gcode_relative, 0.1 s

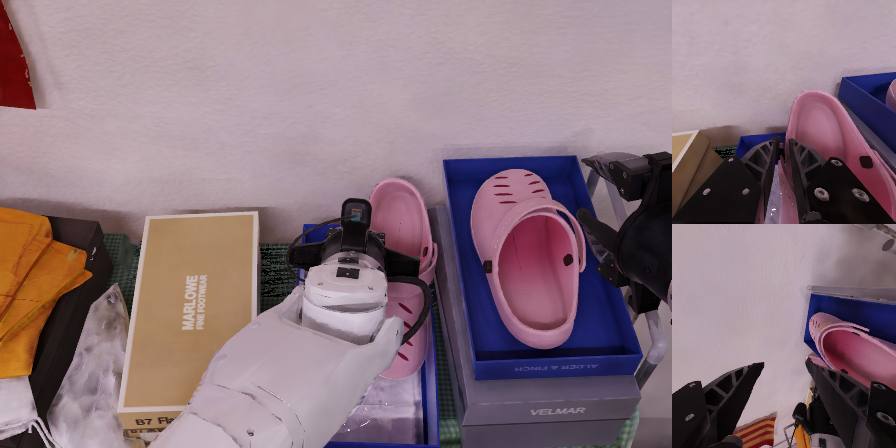R 650 -194 317, 88 29 -37, -36 -7 -93, 60. L 755 15 114, 84 -9 -53, -11 -99 -2, 15. Camera 177 40 861, 62 0 -78, 1 -100 0

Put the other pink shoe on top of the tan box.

T1 G91 G1 X0.0 Y0.0 Z0.0 A0.0 B0.0 C0.0 S59.9
T2 G91 G1 X-4.2 Y2.8 Z18.8 A-0.1 B1.4 C0.4 S0.0
